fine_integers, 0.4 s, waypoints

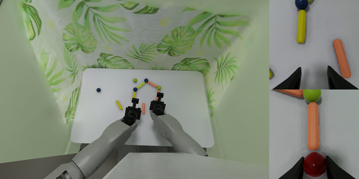R 459 -96 19, 61 -14 -78, -22 -98 0, 34. L 400 72 65, 59 -13 -79, -22 -98 0, 41. Base. Head 0 66. Camera 159 63 984, 39 1 -92, 0 -100 -1
45863,-9617,1909,28789,-3181,10152,3352,40048,7201,6531,28914,-3134,9817,4061,0,0,0,8,11532

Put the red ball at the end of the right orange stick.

46102,-9404,1914,28804,-3149,10198,2316,40037,7208,6523,28923,-3113,9797,4156,-1,0,-1,0,11546
